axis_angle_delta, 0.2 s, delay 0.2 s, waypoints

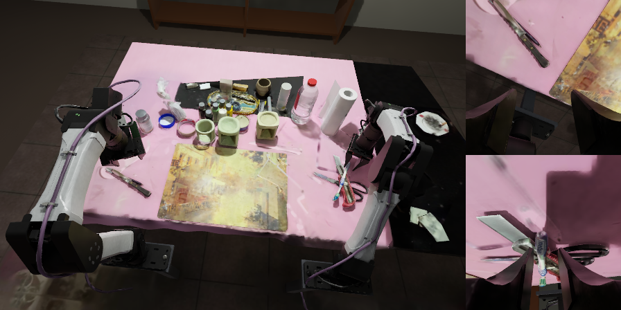R 396 -403 36, -10 3 -99, -41 -91 1, 29. L 241 357 200, 33 19 -92, 45 -89 -2, 65. Camera -101 20 845, 52 3 -85, 10 -99 2

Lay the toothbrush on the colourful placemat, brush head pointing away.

right position: 0.1 0.0 -0.5; rotation: -0.23 -0.79 0.57 1.0; gripper: 2.4
left position: -1.1 0.9 -6.0; rotation: 0.00 -0.06 1.00 19.7; gripper: 5.5
